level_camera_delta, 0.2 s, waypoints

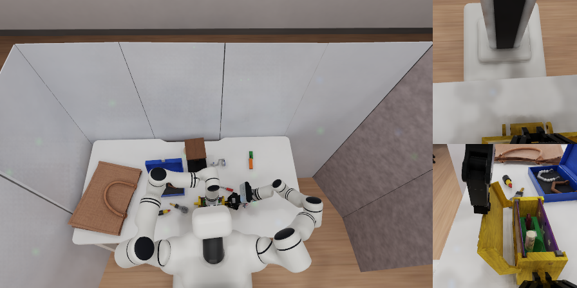R 79 1349 393, -72 69 -1, -1 0 100, 8. L 0 1278 316, 0 99 -15, -100 0 -1, 16. Camera 1395, 2 87 49, 100 -2 0

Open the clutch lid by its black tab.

R500500500500500500492 L500502498499500500497
